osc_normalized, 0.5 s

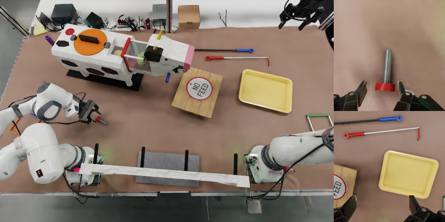R 533 -544 446, -8 5 -100, -7 -100 -4, 84. L 251 478 30, -13 -35 -93, -93 38 -1, 52. Camera -85 10 1040, 35 2 -94, 0 -100 -2

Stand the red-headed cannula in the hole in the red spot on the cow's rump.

[0.000, 0.000, 0.000, 0.000, 0.000, 0.000, -1.00, -0.006, -0.019, -0.036, 0.000, 0.000, 0.000, -0.24]
